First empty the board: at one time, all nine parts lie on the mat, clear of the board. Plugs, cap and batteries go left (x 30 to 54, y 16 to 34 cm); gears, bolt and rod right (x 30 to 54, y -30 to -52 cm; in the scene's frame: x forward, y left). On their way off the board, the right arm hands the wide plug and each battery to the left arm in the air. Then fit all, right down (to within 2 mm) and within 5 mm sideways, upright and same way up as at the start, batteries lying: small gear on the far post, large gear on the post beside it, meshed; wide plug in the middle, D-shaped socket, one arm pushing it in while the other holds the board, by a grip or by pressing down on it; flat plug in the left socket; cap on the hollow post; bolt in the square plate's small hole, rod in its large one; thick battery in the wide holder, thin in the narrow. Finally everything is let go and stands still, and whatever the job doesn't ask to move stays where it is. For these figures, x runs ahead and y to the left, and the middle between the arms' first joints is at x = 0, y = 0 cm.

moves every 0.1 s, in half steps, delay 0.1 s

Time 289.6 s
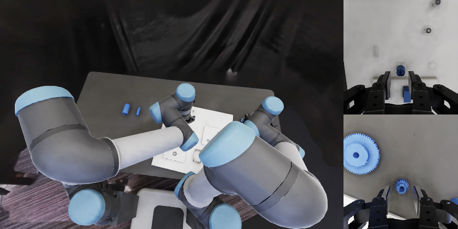C564 R603728337500600500520500402031 L518724348499600499597500478025

L504492503
L502494500
L502494500
L502494500
L502494500
L502494500
L502496500
L502496500
L502496500
L502496500
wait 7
L482496507
L434482524500498500500
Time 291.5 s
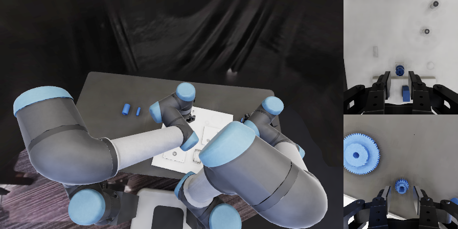C564 R603728337500600500520500402031 L518723348500600500597500478025

L361464542500496500500
L289450548500494500500
L232444537500492500500
L199444508500490500500
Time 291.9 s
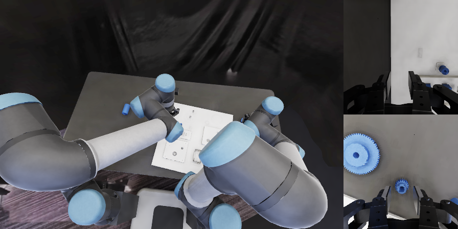C564 R603728337500600500520500402031 L492716355500600500598500480025

L297466495500494500500
L297472466500494500500
L284476439498494502500
L307478444500494502500
